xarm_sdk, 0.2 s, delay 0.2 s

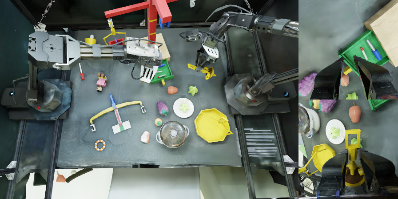R 89 -217 144, -45 36 -82, 85 -10 -51, 15. L 96 -13 85, 12 8 -99, 94 -33 9, 16. Camera -257 -3 828, 29 0 -96, -2 -100 0
right.set_servo_cartesian([89.0, -217.2, 143.6, -147.8, -15.4, 73.9])
right.set_gripper_position(200)
left.set_servo_cartesian([95.9, -13.2, 85.2, 174.8, -6.7, 71.0])
left.set_gripper_position(219)

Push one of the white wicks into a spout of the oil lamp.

right.set_servo_cartesian([75.7, -186.8, 196.3, -136.9, -31.1, 76.8])
right.set_gripper_position(0)
left.set_servo_cartesian([126.8, -34.5, 71.6, 178.1, -1.2, 88.8])
left.set_gripper_position(206)
